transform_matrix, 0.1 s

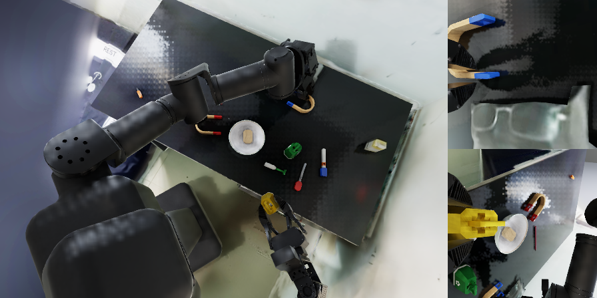R 340 -56 121, 15 87 -48, 94 2 34, 40. L 685 198 20, 32 -35 -88, 88 45 14, 15. Camera 228 19 808, 11 19 -98, 87 -49 0
right matrix: -0.302 0.942 0.149 0.340 0.500 0.024 0.866 -0.056 0.811 0.336 -0.478 0.121; gripper: 0.040
left matrix: -0.348 0.882 0.319 0.685 0.823 0.450 -0.346 0.198 -0.448 0.142 -0.883 0.020; gripper: 0.015

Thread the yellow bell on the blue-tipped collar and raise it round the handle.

right matrix: -0.303 0.941 0.149 0.339 0.501 0.024 0.865 -0.056 0.811 0.336 -0.479 0.121; gripper: 0.000
left matrix: -0.348 0.882 0.317 0.685 0.823 0.450 -0.347 0.197 -0.449 0.140 -0.883 0.018; gripper: 0.013
